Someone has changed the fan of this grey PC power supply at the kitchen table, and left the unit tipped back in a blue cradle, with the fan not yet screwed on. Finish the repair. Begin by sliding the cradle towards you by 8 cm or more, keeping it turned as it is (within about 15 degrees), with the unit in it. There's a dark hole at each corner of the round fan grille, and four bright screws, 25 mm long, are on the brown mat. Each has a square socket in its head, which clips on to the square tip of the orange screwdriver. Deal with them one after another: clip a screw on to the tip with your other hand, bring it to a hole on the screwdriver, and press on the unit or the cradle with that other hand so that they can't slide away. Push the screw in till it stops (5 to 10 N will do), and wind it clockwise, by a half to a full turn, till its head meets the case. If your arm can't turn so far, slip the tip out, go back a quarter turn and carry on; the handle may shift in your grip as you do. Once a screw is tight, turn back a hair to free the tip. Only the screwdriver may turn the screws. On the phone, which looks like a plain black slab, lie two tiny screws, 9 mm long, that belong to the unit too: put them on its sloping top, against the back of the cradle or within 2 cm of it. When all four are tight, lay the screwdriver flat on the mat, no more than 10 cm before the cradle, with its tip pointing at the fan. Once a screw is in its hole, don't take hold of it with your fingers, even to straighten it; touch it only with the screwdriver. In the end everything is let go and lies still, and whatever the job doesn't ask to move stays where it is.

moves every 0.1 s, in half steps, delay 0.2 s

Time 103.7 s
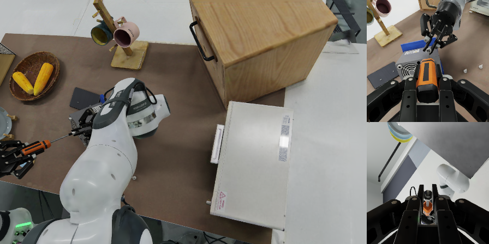C567 R367680323402506481519560422014e439605240 L351665308564551558559517421027e239607209

R487490488
R487490488
R487490490 L503504501
R489492489 L503504501
R489492489 L503504501
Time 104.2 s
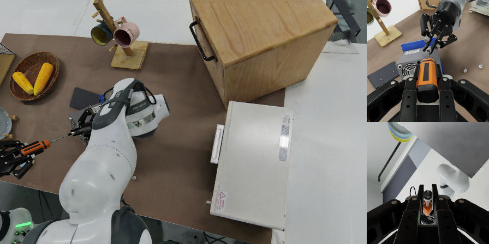C567 R366680323402506481519560422014e439605240 L350665308564551558558517421027e239607209

R490492491 L503506503
R490492491 L503506503
R490492491 L503506503
R490492491 L503506503
R490494491 L503506503
R490494491 L503506503
R490492491 L503506503
R490492491 L503506503
R491494493 L503506503510508509490
R491496493 L503506503520516518490
R493496494 L505506502530524526490
R497498497 L506506504534526529490
R497498499 L509506505534528531490
L509506507534528531490
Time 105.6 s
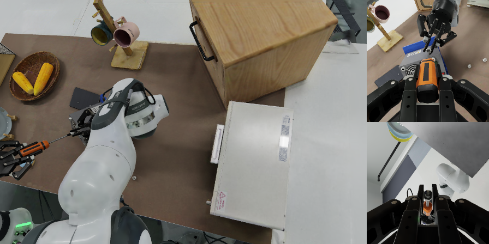C567 R366680322402506480519560422014e438605240 L349664307564551558548532418027e238607210

L512506508534530531490
L512508508534530531490
R500496500 L512508508534530531490e509492516
R499496498 L513508510534530531490e512492513
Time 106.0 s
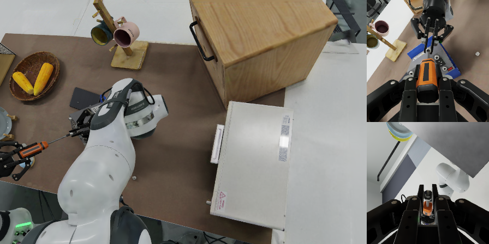C567 R365680322402506480519560422014e438605240 L349664307565551557528553420027e237607211

R499496498 L513508510534530531490
R497494497 L508512510535528533490
R498494496 L506514510524518522490
R498496494 L506514510514510514490
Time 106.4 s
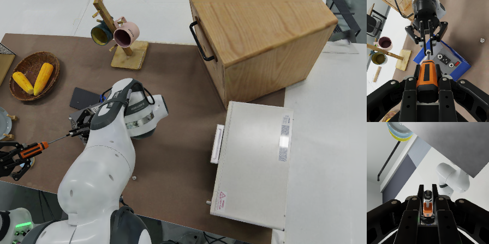C567 R365680322402506480519560422014e438605240 L350664307566550556506571429026e236607212

R498496494 L506512510506504508490
R498496494 L506512510
R498496494 L506512510
R498496494 L506512510
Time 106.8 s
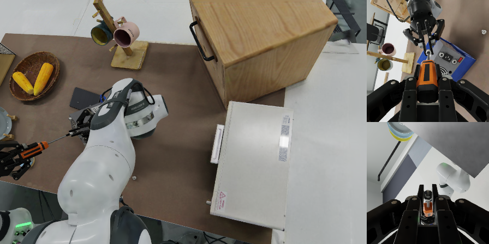C567 R365680323402506480519560422014e438605240 L350664307566550556500574433026e236607212

R498496494 L506512510
R498496494 L506512510
R498496494 L506512510
R498496494 L506512510
R498496494 L506512510
R498496494 L506512510
R498496494 L506512510
R500496496 L506512510512508513490
R503496497 L506512510522516521490
R506498498 L506512510529524529490
R508498499 L509512511533526532490
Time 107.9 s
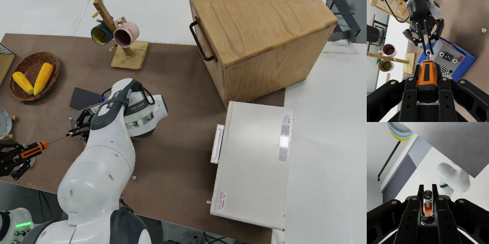C567 R365680322402506480519560422014e438605240 L350664306566551556494577437026e236607212

R508498499 L509512511535528533490
R508498499 L509510511535528533490
R508498499 L511510511535528533490e522492506
R509500501 L511508511535528533490e525494503
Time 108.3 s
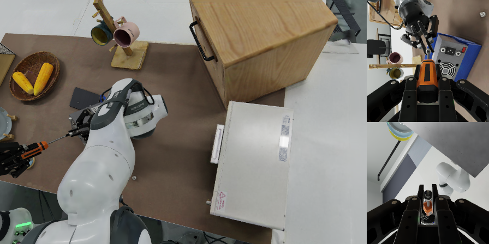C567 R365679322402505480519560422014e438605240 L349664307565551556474584453025e236606213

R513504505 L509508511535528533490
R510504503 L508508510535528533490
R507502501 L506508508535528533490
R504502500 L506506508536530535490
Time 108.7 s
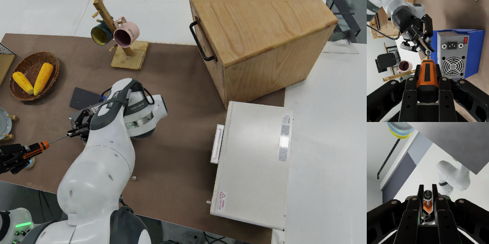C567 R365679322402505479519560422014e438605240 L350665307566552555455585474025e236606214

L506506508528522525490e519496499
L505506507518514518490e518496497
L505508507509506511490
R501504497 L503508507505504507490
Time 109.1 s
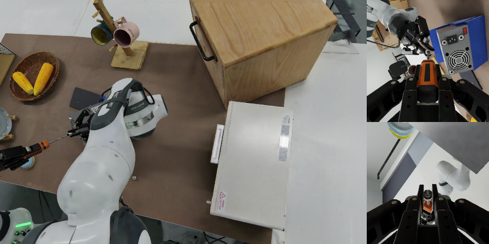C567 R365679322402505480519560422014e438605240 L350665307566552555443582491025e237606214

R501504497 L503508507504502505490
R501504497 L503508507504502505490
R501504497 L503508507
R501504497 L502508506
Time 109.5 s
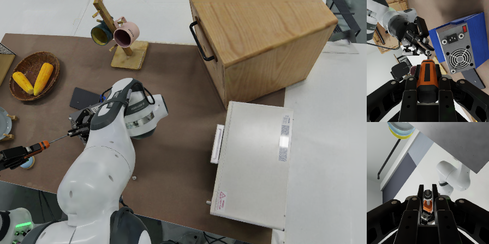C567 R365678322402505480519560422014e438605240 L350665307566552555441581493025e237606214

R498504496 L502508506
R498502496 L500506506
L500504506
L500504506
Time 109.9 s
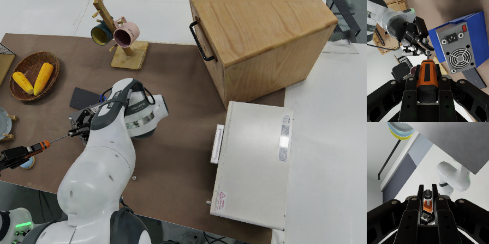C567 R365679322402505480519560422014e438605240 L351665307565552555440580495025e238606214

L500504506
L500504506
L500504506
L500504506
L500504506
L500504506
L500504506
R498498496500500500518 L500502506
R498498496500500500518 L500502506
R498498496500500500518 L500502506
R502502504501502497509 L500500504
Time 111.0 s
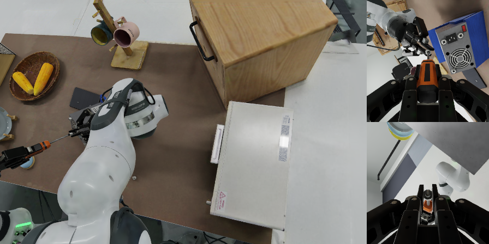C567 R365679321402505479520560422023e438605239 L351666307565553555440580495025e238605214

R511506511 L501490502
R515510515 L502484499
R513510516 L501482497
R510510513 L500486496
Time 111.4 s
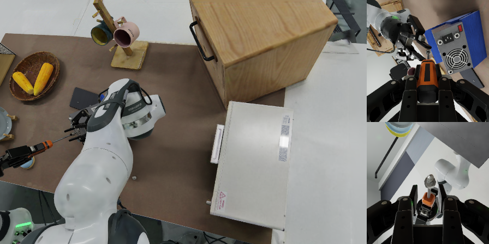C567 R364678320403505478520560423032e438604239 L351667308564554554439579494025e239605215

R504508509 L498490494
R500506504 L498494494
R499504503 L498498494
L498502496
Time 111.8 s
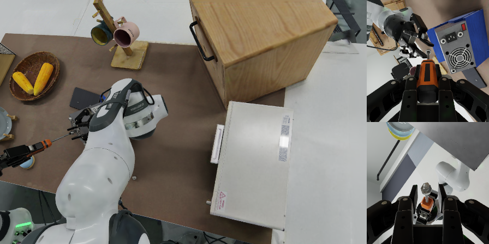C567 R366679321402506480520560422032e438604239 L351665308565553555440580495025e239605215

L498506496
R518496508 L497506499
R538492514 L497506499
R554498525500502489500 L487494490494496496490
